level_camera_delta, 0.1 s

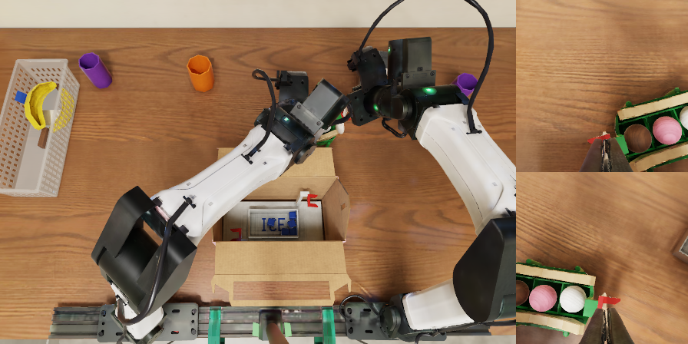R 205 631 383, -25 81 53, 90 0 43, 3. L 61 634 342, -3 75 66, 100 3 2, 3. Camera 788, 1 94 33, 100 -1 0

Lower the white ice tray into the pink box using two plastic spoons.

R501484502500502501497 L505479503501500498497
